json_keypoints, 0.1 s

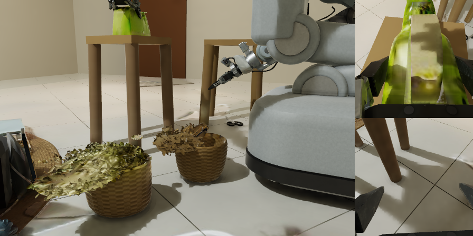R 302 -216 227, 81 10 -58, 13 -99 1, 101. L 552 43 522, 11 -79 -60, -99 -13 -1, 79. Camera -152 1068 401, 43 -88 -23, -90 -44 0
{"right": {"points": [205.5, -228.5, 296.7, 294.1, -156.1, 226.1, 310.4, -276.4, 227.4]}, "left": {"points": [538.9, 137.9, 594.7, 503.1, 36.7, 521.8, 600.8, 49.6, 522.6]}}

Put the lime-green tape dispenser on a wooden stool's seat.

{"left": {"points": [541.1, 141.6, 595.0, 526.0, 42.3, 523.1, 583.3, 50.6, 523.0]}}
